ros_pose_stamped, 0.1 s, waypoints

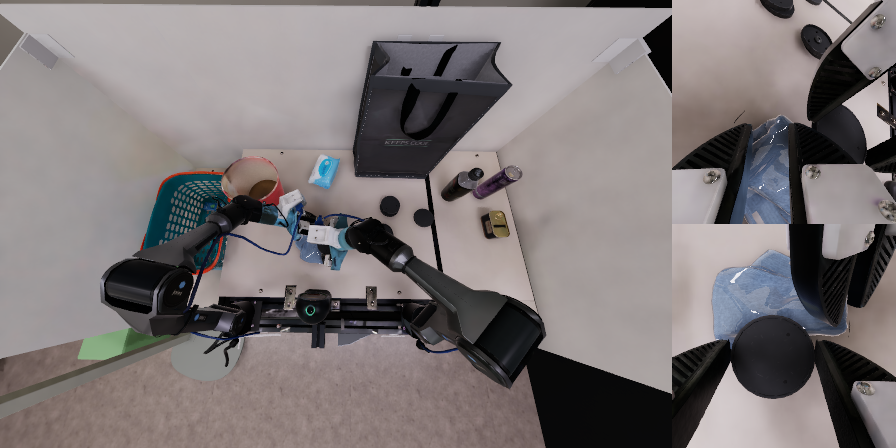R 224 4 70, 7 40 -91, 99 -12 2, 73. L 293 45 60, 1 -77 -63, -84 -35 41, 29. Camera 110 -25 690, 28 0 -96, 1 -100 0
right_pose: {position: {x: 0.2241, y: 0.0043, z: 0.0699}, orientation: {x: -0.732, y: -0.649, z: -0.163, w: 0.128}}
right_gripper: {position: 0.0734}
left_pose: {position: {x: 0.2928, y: 0.0451, z: 0.0597}, orientation: {x: 0.794, y: -0.431, z: 0.210, w: 0.373}}
left_gripper: {position: 0.0287}

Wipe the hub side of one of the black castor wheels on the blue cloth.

right_pose: {position: {x: 0.2298, y: -0.0043, z: 0.0579}, orientation: {x: -0.735, y: -0.652, z: -0.134, w: 0.132}}
right_gripper: {position: 0.0550}
left_pose: {position: {x: 0.2920, y: 0.0475, z: 0.0535}, orientation: {x: 0.798, y: -0.436, z: 0.205, w: 0.363}}
left_gripper: {position: 0.0285}
